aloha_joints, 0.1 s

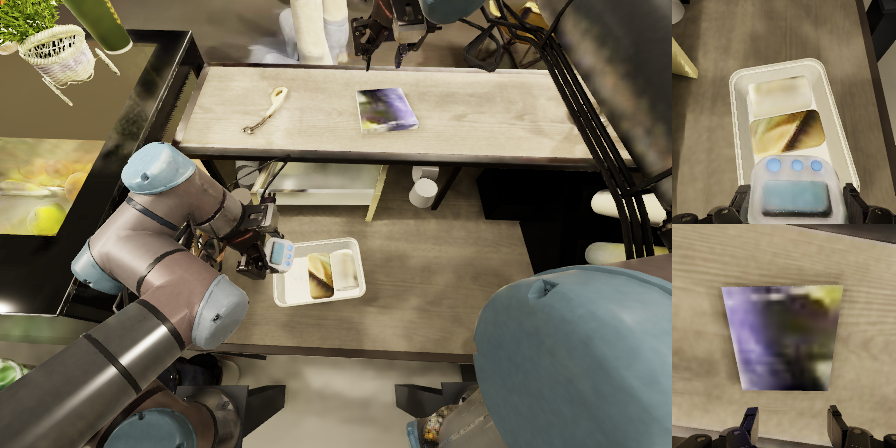R joints 98 -72 66 -100 -91 3, 667 -81 392, 30 2 -95, -10 99 -1, 58. L joints 57 -108 133 -125 -108 -120, 335 148 173, -2 -34 -94, -100 8 0, 75. Camera 109 21 747, 46 -1 -89, -1 -100 0
[0.993, -1.882, 2.325, -2.187, -1.881, -2.089, 0.85, 1.715, -1.263, 1.145, -1.747, -1.593, 0.046, 0.66]

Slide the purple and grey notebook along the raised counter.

[0.878, -1.844, 2.479, -2.468, -1.816, -2.404, 0.39, 1.693, -1.229, 1.095, -1.741, -1.573, 0.031, 0.66]
